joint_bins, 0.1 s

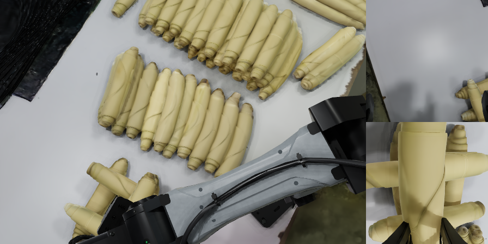R joints 71 90 68 -54 16 -41, 148 62 110, 32 12 -94, 88 33 34, 28. L joints 13 78 98 -84 6 10, 276 277 296, 45 0 -89, 3 -100 2, 98. Camera 61 9 796, 22 -20 -95, -66 -75 0

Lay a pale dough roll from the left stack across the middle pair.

128 128 129 128 128 128 71 128 128 128 128 128 128 255
